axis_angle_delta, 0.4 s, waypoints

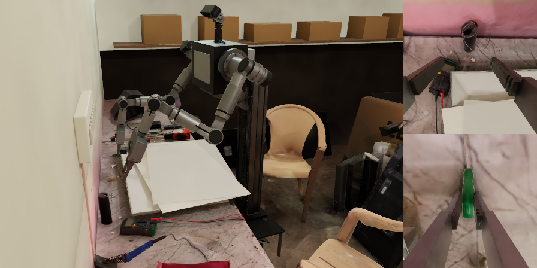R 583 -300 14, 17 -3 -99, -15 -99 1, 15. L 663 380 211, 42 -6 -90, -15 -99 0, 62. Base. Camera 866 1665 843, -36 -87 -34, -92 38 0

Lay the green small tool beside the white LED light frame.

right gripper: 3.0
left position: 0.0 0.0 0.0; gripper: 6.2
base: 0.0 0.0 0.0
